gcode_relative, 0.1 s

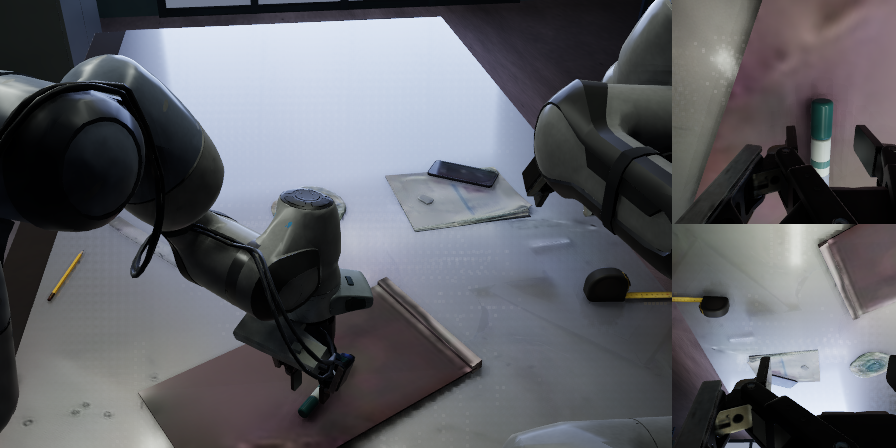R 355 -350 412, 50 -2 -86, 1 100 -1, 87. L 392 -16 62, -2 1 -100, 60 80 0, 49. Camera -363 13 880, 82 -8 -56, -9 -100 0

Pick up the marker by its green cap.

T2 G91 G1 X0.0 Y-0.1 Z-2.2 A0.0 B0.0 C0.0 S48.4
